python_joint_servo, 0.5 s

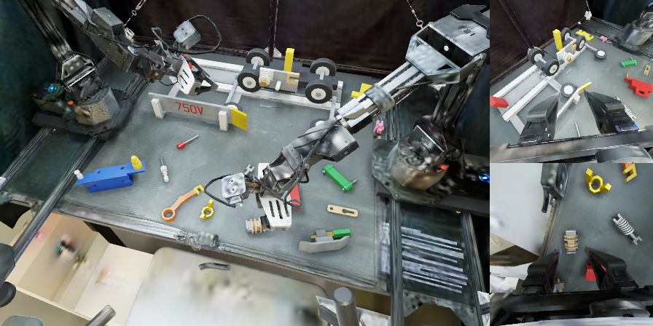R joints 36 12 20 -6 42 19, -242 -116 56, -9 24 -97, 93 37 0, 49. L joints -17 -11 41 68 51 -104, 49 95 181, 57 -59 -57, -72 -70 0, 46. Camera -563 -161 708, 57 15 -81, 25 -97 -1
right.servo_j([0.624, 0.213, 0.347, -0.113, 0.738, 0.339])
right.gripper.move(0.049)
left.servo_j([-0.289, -0.195, 0.722, 1.185, 0.885, -1.808])
left.gripper.move(0.046)

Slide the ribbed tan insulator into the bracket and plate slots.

right.servo_j([0.630, 0.280, 0.330, -0.120, 0.681, 0.352])
right.gripper.move(0.048)
left.gripper.move(0.045)
